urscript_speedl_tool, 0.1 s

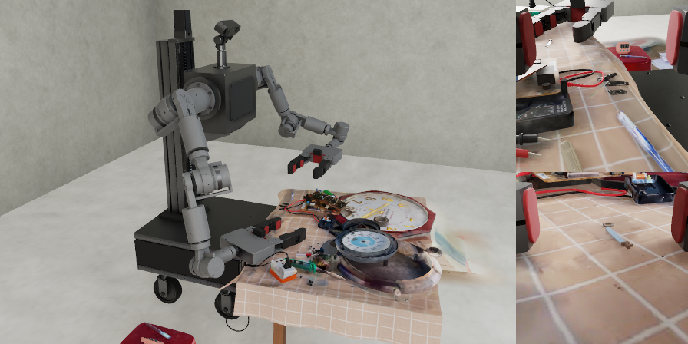R 124 835 1647, 71 5 70, 70 1 -72, 106. L 206 738 2027, -50 8 -86, -86 5 50, 106. Base. Camera 861, 0 34 94, 100 0 0

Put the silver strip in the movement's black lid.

speedl(in_tool([-0.007, 0.000, 0.006, 0.00, 0.05, 0.03]), a=5) # right
rq_move(1) # right
speedl(in_tool([0.000, 0.000, 0.000, 0.00, 0.00, 0.00]), a=5) # left
rq_move(1) # left
set_base([0.000, 0.000, 0.00])
